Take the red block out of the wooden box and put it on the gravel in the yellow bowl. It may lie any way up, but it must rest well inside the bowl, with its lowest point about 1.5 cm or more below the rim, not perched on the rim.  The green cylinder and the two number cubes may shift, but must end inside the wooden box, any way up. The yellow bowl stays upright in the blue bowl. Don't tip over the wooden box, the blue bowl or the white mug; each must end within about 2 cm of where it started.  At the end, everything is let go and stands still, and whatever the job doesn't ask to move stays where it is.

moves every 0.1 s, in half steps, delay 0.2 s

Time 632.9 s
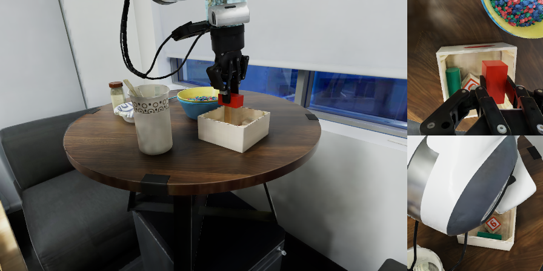C525 R516543397508599510567487573031e417437329

R503500504
R505500503
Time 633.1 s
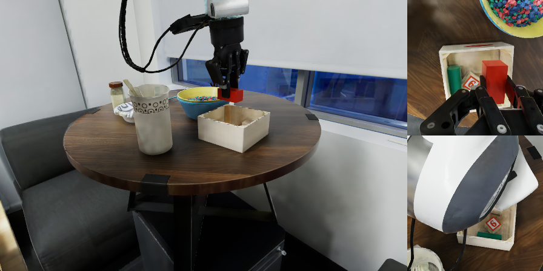C525 R516542396508599510567487573031e416436328

R505500503
R505500503
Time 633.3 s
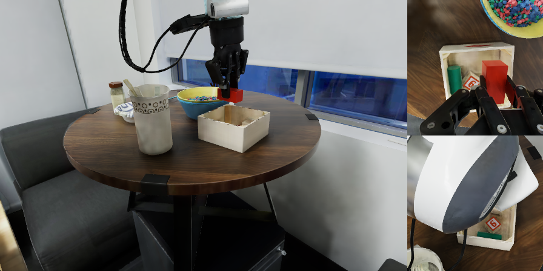C525 R516542396508599510566487574031e416436328

R505500503
R503500504
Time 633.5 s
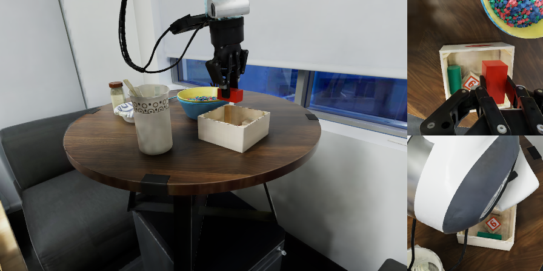C525 R516542396508599510566487574031e416436328

R503500504
R503500504
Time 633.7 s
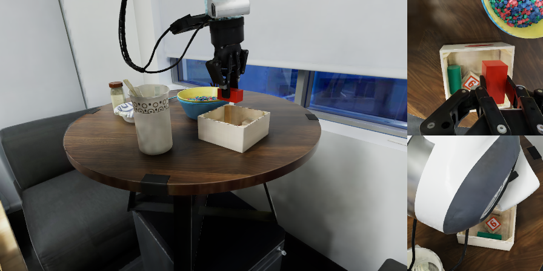C525 R516542396508599510565487574031e416436328

R503500504
R503500504
hold
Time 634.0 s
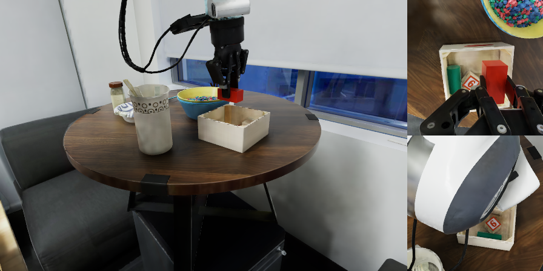C525 R516542396509599511565486574031e416436328

hold
hold
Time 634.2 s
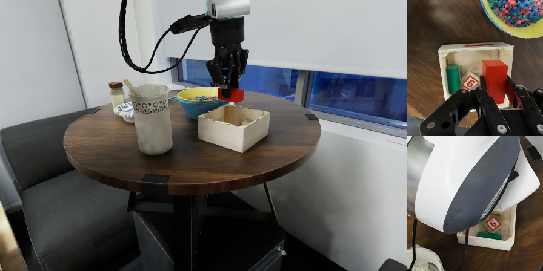C525 R516542397509599511565486574031e416436328

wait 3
R490484524
R479468548
R469460572
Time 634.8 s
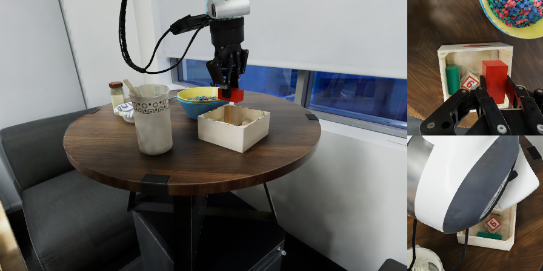C525 R516542397509599511565486575031e416436328

R460460581
R457462584496504503490
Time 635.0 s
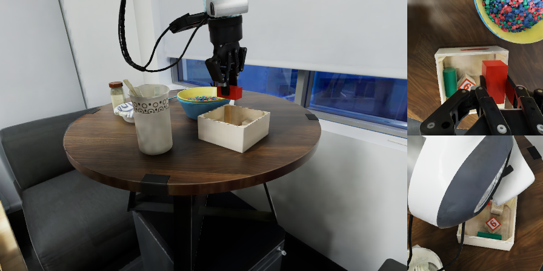C525 R515540402510599512564484575031e416436329

R468474556494504501490
R472488553492504501490
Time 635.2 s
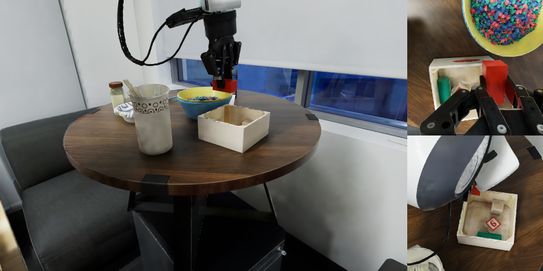C525 R511537410509599514564484575031e415436330

R475500557492504501490
R471506569492504501490
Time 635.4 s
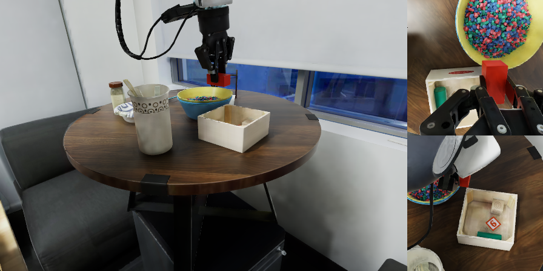C525 R508535414509599514564483575031e415436331

R480506554492504499490
R480522552492504499490
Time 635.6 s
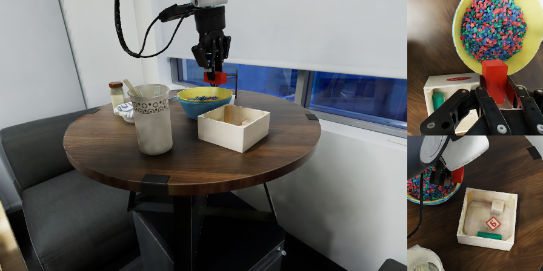C525 R506535420508599514564484575031e415437333

R482536550492506499490
R482544551492506499490
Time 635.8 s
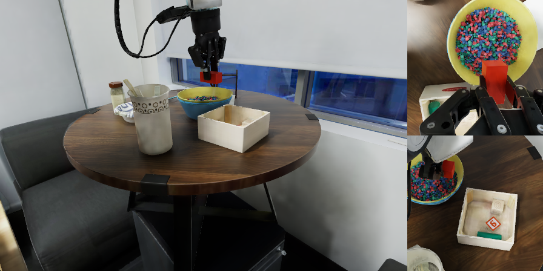C525 R504536424508599514564484575031e416438334

R489538546493504497490
R495540535493504497490
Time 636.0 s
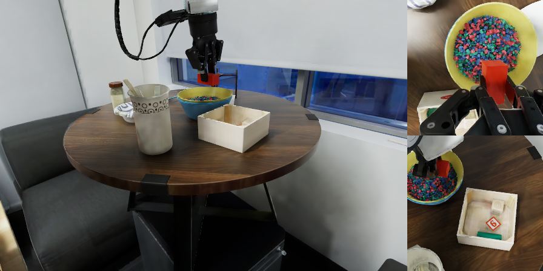C525 R501540428507599513565485575031e417439336

R504538524495504497490
R506536515495504495490
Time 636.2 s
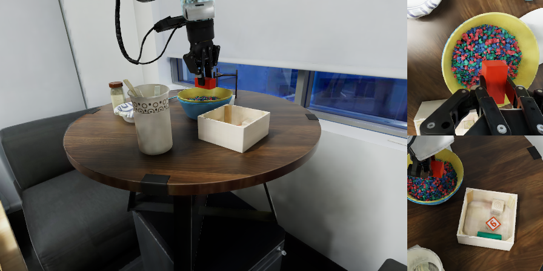C525 R500543431507599512565486575031e419440338

R508532511495504495490
R506526509495504495490
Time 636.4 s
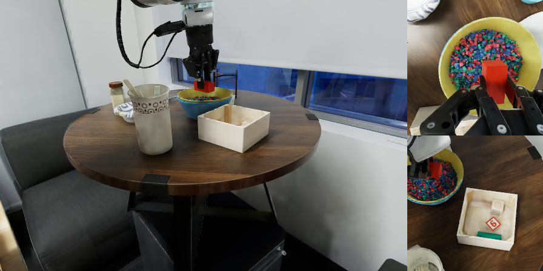C525 R500546432507599512565486575031e420442339

R504522510495504495490
R503518508495502495490
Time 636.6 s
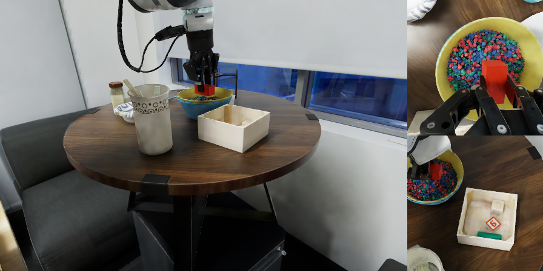C525 R500548433507599512565486575031e421442340

R503518508495502495490
R503518506495504495490
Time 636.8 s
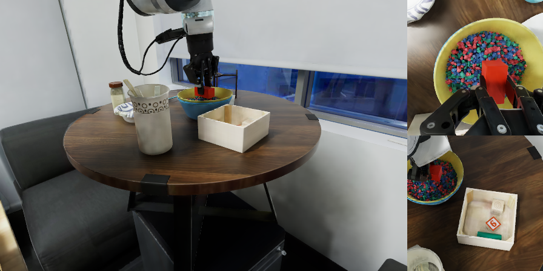C525 R499550434507599512565486575031e422443341

R505516505495504495490
R505510503495504495490
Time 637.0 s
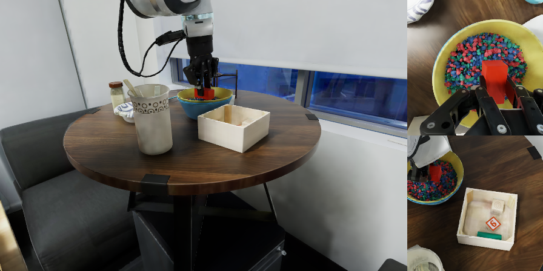C525 R499551434507599512565486575031e422443341

R506504501495502495490
R506500499495502495490
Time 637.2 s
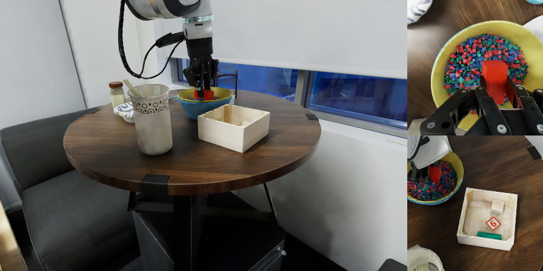C525 R499552434506599512565486575031e422444342

R506500499495502495490
R506500499495502495490
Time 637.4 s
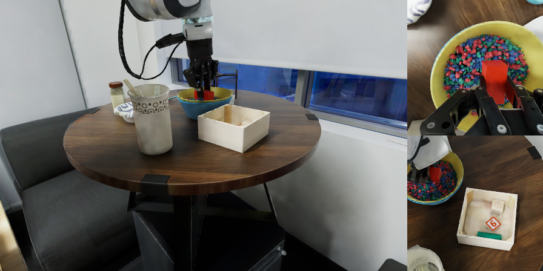C525 R499552434506599512565486575031e422444342

R504500501497502496490
hold
